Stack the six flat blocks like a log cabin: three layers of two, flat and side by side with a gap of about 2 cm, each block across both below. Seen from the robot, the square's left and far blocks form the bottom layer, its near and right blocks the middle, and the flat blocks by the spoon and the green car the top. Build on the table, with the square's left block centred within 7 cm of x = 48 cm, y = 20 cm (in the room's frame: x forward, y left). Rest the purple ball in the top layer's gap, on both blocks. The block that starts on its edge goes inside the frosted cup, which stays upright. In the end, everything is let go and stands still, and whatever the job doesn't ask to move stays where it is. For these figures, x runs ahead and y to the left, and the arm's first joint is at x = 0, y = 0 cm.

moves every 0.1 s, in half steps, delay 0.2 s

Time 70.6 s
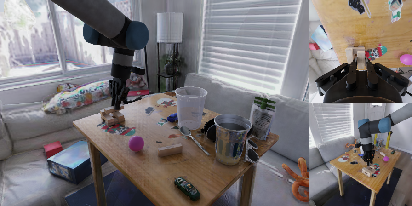C523 R459579431479597485557500418023

R500524500
R500518500
R500514500
R500510500
R500506500
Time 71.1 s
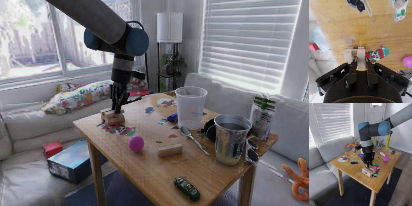C523 R459583431479597485557500418023

R500504500500500500514
R500504500500500500509
R500490500500500500509
R500478500500500500509
R500466500500500500509
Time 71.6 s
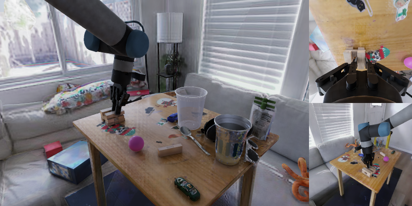C523 R459584431479597485557500418023

R500454500
R503446501500500500540
R503442503500500500540
R503452503502500499540
R503462503502500499540
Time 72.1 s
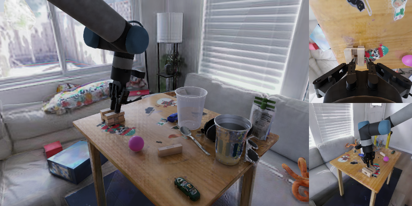C523 R459581430478596485557500418032

R503472503502500499530
R503480503501500497515
R504484505
R504486505
R502488506
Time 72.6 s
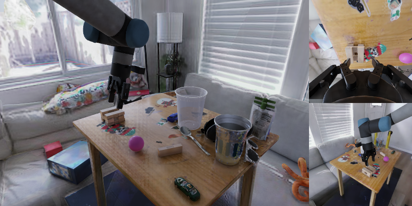C523 R459577430478596484557500418072

R501490504
R499494503
hold
hold
hold
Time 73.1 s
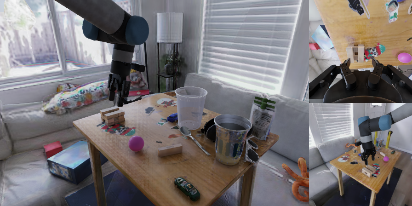C523 R459575431479597485557500418072

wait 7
R516504480502504499500
R558506428508516491500
R603510357513530481500
R638512284518546471500
R616510308514540474500
R610512277514546468500
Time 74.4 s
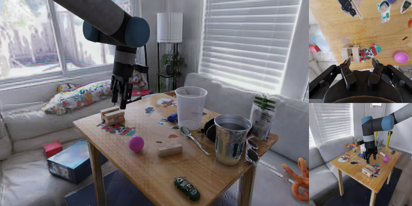C523 R465576424481598488552500415072

R587512278512544468500
R564510305509540471500
R542508357507530478500
R522504410504518486500
R511500452501510491500
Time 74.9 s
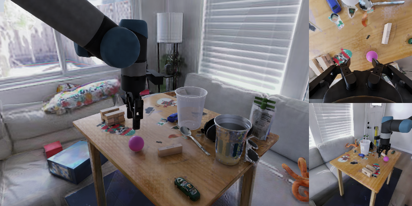C523 R481578392495600498531500405072

R506498475501504496500
R502498489
R502498493
hold
hold
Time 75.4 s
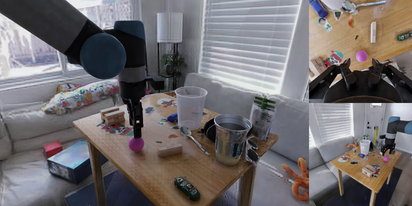C523 R483579384500600500526500403072

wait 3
R501512502
R500524500
R500534500
R498542501
R497546499
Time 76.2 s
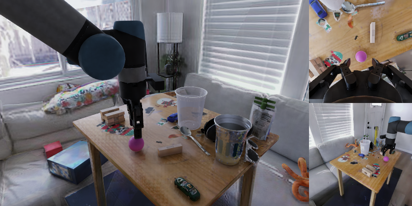C523 R483579383500600500526500403072

R497548499
R497540499
R498538501
R498536501
R498534501
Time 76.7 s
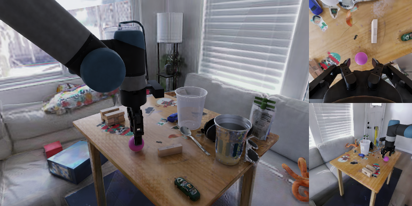C523 R483585383501600500526500403072

R498532501
R497528499
R497524499
R497520499
R498516501
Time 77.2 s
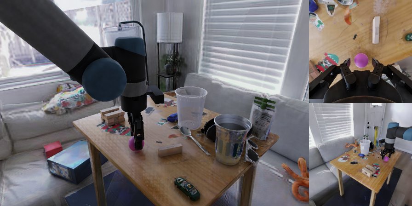C523 R483589383501600500526500403072

R498512501
R498510501
R497508499
R497508499
R497506499
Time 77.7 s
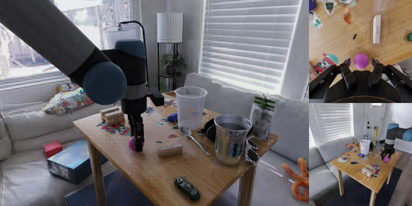C523 R483590383501600500526500403072

R498504501
hold
R500500500500500500460
R500498500500500500460
R500486500500500500460
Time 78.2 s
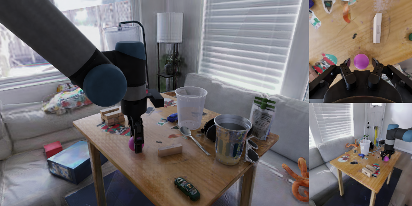C523 R483591383500600500526500403072

R500476500
R500464500500500500460
R503454501502500499460
R505460502501500497460
R505468502501500497460
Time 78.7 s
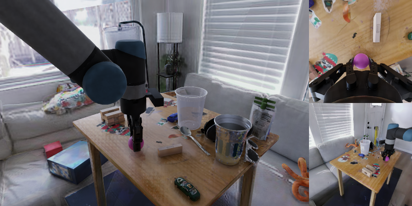C523 R482590383499600499526500403045

R505478502
R505484502
R505488502
R505490502
R505490502
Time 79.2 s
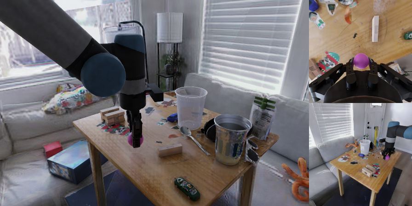C523 R482586383499600500526500403045

R504494501
R503496501
hold
hold
hold
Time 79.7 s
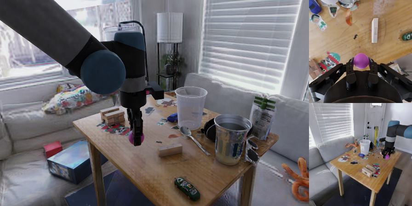C523 R483585383500600500526500403045

hold
R493498523500496500490
R476486584500484500490
R444472665500470500490
R397460744499454503490
R406466714499460503490
R366462740499454503490
R393474676498466501490
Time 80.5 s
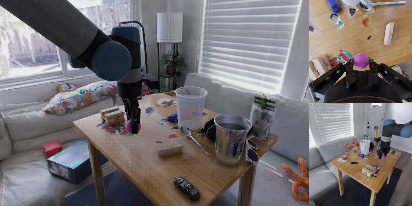C523 R478582399501600500536500407045

R371472679500466500490
R381478648500470500490
R408484609500478500490
R437492570499486503490
R464498538499492503490
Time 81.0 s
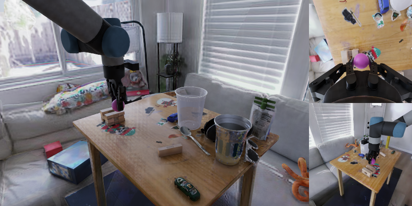C523 R461576428501600500553500415045

R481504517
R490506508
R495506504
R498506501
R500504500
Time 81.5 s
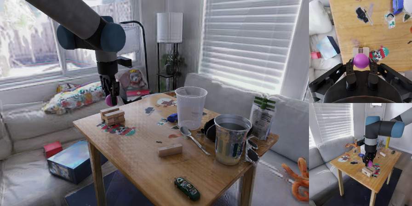C523 R455575435500600500557500418045

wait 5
R501504497
R499508498
R499514498
R499522498
R497524497
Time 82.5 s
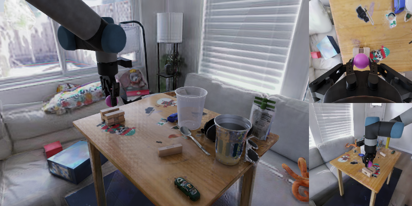C523 R455576435500600500557500418045

R497526497
R497522497
R497518497
R497514497
R497510497
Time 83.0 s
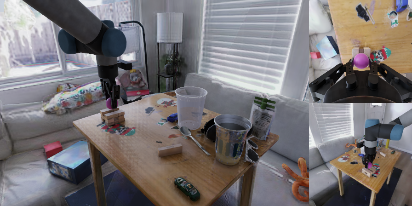C523 R455579435500600500557500418045

R497508497
R497506497
R497506497500500500516
R499504498500500500516
R499504498500500500516
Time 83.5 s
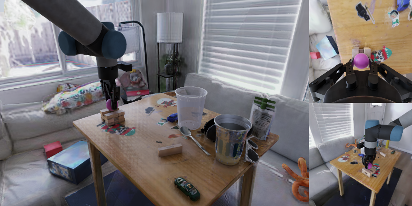C523 R455580435500600500557500418045

R500502500500500500516
R500488500500500500516
R500476500
R500464500
R501452502
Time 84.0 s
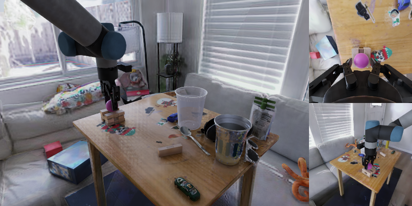C523 R454580435500600500557500418061

R503446503
R503442503
R504440505
R504438505
R506438504509506484477
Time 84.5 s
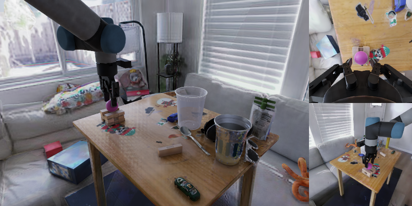C523 R454576434499600499557500418061

R506436506515510470477
R506436506521516457477
R506438504526520447490
R506438504529522442487
R505438502531522441500
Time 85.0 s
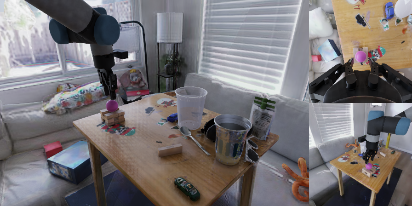C523 R455568435509600503554498416044

R505436502530522439500
R505436502530522439500
R503436503530522439500
R503436501532524438500
R503436501532524440500
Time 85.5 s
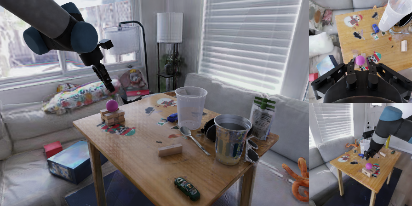C523 R456560435539591514543496410038

R503436501532524440500
R502452499525518456500
R500466500517512469500
R499480498509506482500
R498488501505502490500
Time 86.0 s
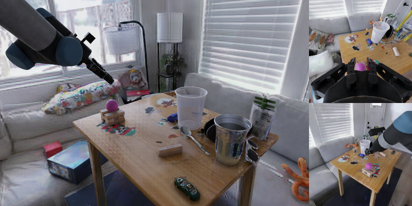C523 R456552435566572521532499405038

R498494501
R498496501
hold
hold
hold
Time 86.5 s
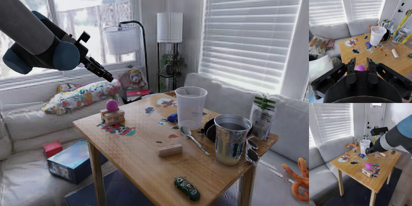C523 R456550435571567522530500405038

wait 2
R511508494499500503500
R539528478498502505500
R581558451498502507500
R625588415499504509500
R661614378499504509500
R681628337501502508500
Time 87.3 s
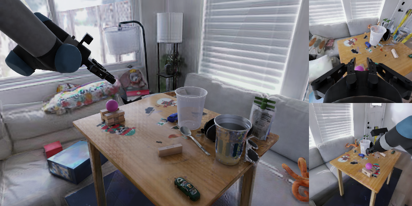C523 R460553433570568521530499405038

R643602362500502506500
R641598338
R628590319503500501500
R623584297503500497500
R607572288504498492500
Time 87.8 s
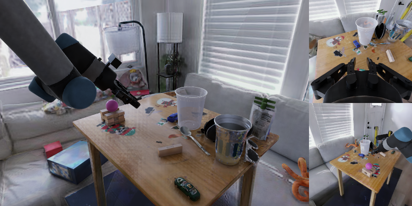C523 R483570413567571520529500404038

R585554298502498489500
R559536326501498489500
R538522369501498489500
R522512414500500494500
R512506449
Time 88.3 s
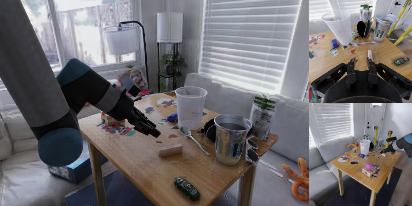C523 R499580384569569522529501404038

R506502475
R504500488
R502500495
hold
hold
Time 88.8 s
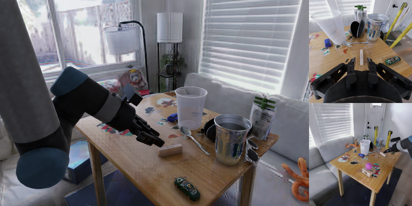C523 R501581376571567522529500404038

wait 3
R499512498
R499524498
R499534498
R499540498
R499542498
R500542500
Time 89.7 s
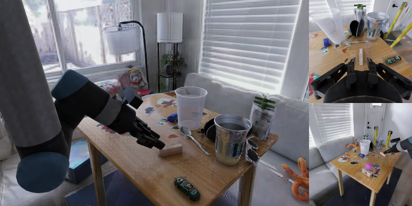C523 R501583375571567522529500404038

R500536500
R500530500
R503522501
R503516501
R503510501
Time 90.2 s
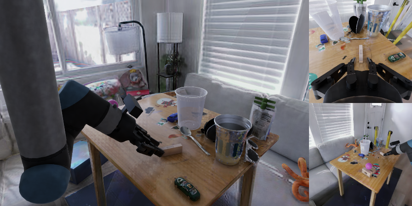C523 R500589375571567522529500404038

R503506501
R503502501
hold
hold
hold
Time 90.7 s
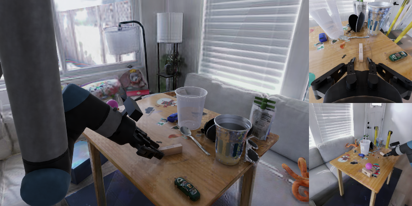C523 R500591375571567522529500404038

R503498501499500498462
R503498501499500498462
R500498500499500498462
hold
R500488500500500500473
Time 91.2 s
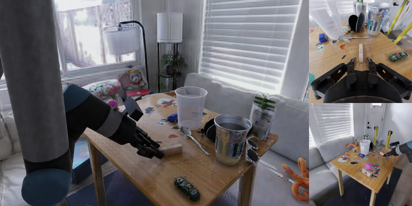C523 R501591375571567522529500404032

R500478500500500500487
R500468500500500500487
R498458501500500500487
R497454499495500516490
R495452498490500533490
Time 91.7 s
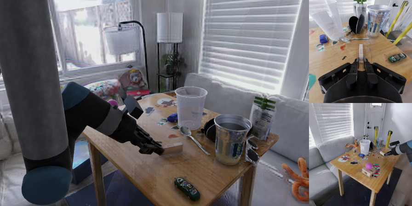C523 R501589375571567522529500404013

R493452498487500549490
R493450498484500558490
R490448497481500563490
R490446497480500564490
R490444495480500566490
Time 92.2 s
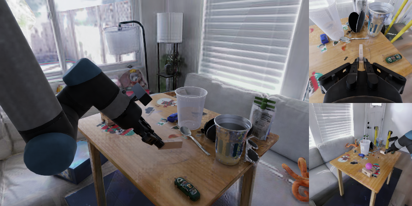C523 R501583375558579518529500404013

R490444495480500566490
R488442496480500566490
R488442496480500566490
R489442498480500566490
R490442497480500566490
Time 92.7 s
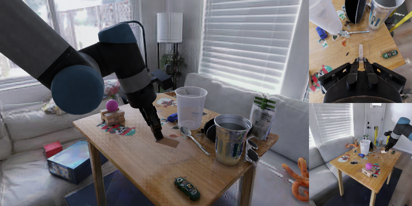C523 R500576375528596508530500404013

R492452496485500549490
R493466498489500535490
R495480498494500521490
R497490499497500510490
R497494499
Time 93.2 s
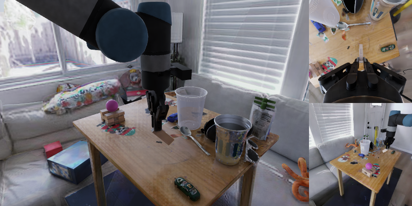C523 R499569375499600500530500405013

hold
hold
hold
hold
R506496504
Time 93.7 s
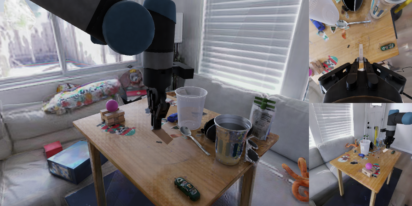C523 R499568374496600499530500405013

R519482519499500503490
R536464538500500506490
R555442562497500510490
R571422586498500513490
R578404604497500516490
R578394617496500518490
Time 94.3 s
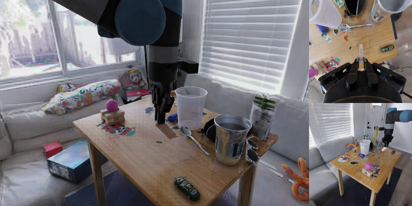C523 R503564378494600498530500405013

R570388624496500518490
R559390624493500517490
R545398614495500516490
R533414597494500515490
R521436573495500510490
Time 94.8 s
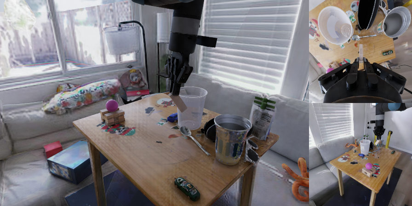C523 R514548395485599496530500405013

R512460549496500508490
R506480530
R501492516
R501498508
R499502504
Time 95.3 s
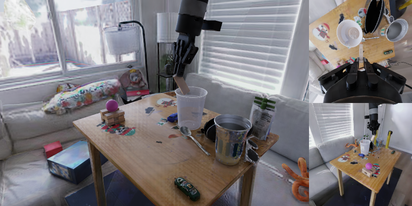C523 R517539405481598493530500405013

R499504504
R501504502
hold
hold
hold
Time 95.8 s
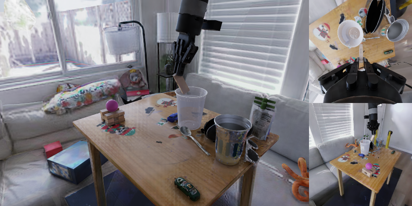C523 R517539406480598493530500405013

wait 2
R508500510
R513500519
R518502528
R522504535
R523508537
R524512538
